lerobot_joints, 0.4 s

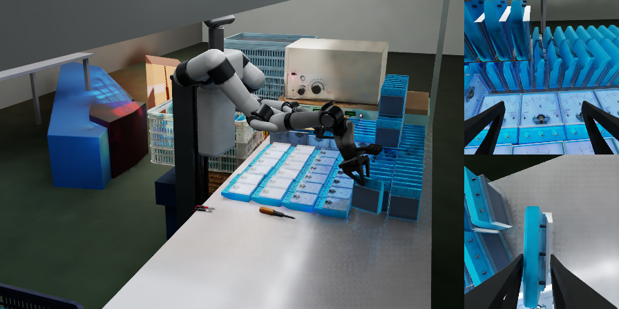R joints -21 -27 16 -84 -14 75 4, 674 -126 157, 53 2 -85, -16 -98 -12, 31. L joints 45 47 29 -149 50 26 19, 442 303 166, 93 9 -36, 9 -100 0, 89. Torso joints 702. Base. Camera 1060 -1745 835, -45 82 -34, 88 48 0
{"right_j1.pos": -21.1, "right_j2.pos": -27.1, "right_j3.pos": 16.0, "right_j4.pos": -84.1, "right_j5.pos": -14.2, "right_j6.pos": 74.8, "right_j7.pos": 4.5, "right_grip.pos": 35, "left_j1.pos": 44.9, "left_j2.pos": 47.2, "left_j3.pos": 28.6, "left_j4.pos": -149.2, "left_j5.pos": 50.1, "left_j6.pos": 25.9, "left_j7.pos": 19.2, "left_grip.pos": 99, "t1.pos": 702.1, "forward.pos": 0.0, "left.pos": 0.0, "turn_left.pos": 0.0}

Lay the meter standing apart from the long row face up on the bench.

{"right_j1.pos": -18.6, "right_j2.pos": -20.9, "right_j3.pos": 8.7, "right_j4.pos": -91.0, "right_j5.pos": -13.1, "right_j6.pos": 77.5, "right_j7.pos": -1.4, "right_grip.pos": 0, "left_j1.pos": 44.9, "left_j2.pos": 47.2, "left_j3.pos": 28.6, "left_j4.pos": -149.2, "left_j5.pos": 50.1, "left_j6.pos": 25.9, "left_j7.pos": 19.2, "left_grip.pos": 99, "t1.pos": 702.1, "forward.pos": -0.1, "left.pos": -0.2, "turn_left.pos": 0.0}
